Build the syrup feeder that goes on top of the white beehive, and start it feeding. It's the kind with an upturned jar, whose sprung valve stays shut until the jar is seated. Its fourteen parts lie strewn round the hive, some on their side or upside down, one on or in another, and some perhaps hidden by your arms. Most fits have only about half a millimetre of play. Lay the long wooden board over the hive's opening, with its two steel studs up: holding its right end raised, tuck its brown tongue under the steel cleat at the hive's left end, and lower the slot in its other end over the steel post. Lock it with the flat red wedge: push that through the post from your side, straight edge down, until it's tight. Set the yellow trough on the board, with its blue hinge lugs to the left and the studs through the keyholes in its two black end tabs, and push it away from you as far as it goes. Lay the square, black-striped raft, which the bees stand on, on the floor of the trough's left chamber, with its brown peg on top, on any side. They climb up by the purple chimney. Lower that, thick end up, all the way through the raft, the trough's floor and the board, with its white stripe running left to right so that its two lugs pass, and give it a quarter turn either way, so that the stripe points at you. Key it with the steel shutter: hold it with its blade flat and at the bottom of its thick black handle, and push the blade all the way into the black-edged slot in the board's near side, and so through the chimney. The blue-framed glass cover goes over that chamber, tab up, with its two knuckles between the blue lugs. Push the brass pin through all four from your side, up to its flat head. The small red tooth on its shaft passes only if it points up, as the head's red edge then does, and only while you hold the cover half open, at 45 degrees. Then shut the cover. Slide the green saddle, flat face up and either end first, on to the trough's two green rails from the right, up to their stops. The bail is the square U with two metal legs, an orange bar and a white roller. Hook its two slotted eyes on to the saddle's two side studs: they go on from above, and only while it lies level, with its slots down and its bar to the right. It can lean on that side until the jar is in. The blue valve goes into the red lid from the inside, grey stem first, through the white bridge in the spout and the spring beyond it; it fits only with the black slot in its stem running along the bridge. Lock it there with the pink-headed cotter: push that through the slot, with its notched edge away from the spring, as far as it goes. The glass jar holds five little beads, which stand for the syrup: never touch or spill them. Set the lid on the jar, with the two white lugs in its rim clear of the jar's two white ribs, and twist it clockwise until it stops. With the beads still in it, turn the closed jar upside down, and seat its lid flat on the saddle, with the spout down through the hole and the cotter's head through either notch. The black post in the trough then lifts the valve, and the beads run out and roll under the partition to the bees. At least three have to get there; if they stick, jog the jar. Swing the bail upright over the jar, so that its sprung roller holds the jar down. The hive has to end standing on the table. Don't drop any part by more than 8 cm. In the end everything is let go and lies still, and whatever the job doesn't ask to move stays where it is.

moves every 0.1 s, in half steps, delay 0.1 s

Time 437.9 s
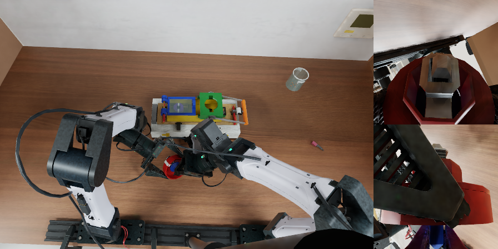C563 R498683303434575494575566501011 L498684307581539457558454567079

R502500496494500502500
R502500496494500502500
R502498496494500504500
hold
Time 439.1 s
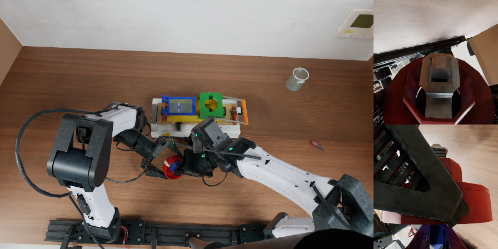C563 R498683302433574492574567500011 L498685307581540456559454567079

R500502500
R498502502
R498504504
R498504504
R496506506
R496506506
R496504506
R498502504
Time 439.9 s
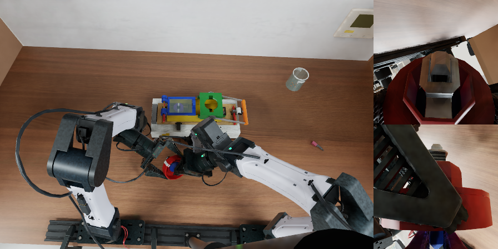C563 R498683303432573492574568499011 L497685307581540456559454567079

R498502504
R498502504
R498502504
R498502504
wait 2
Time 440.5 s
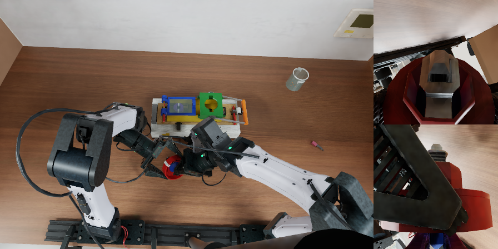C563 R498683303432573492573568499011 L497685307580540456559455567079

hold
hold
hold
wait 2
R500498502502502498514
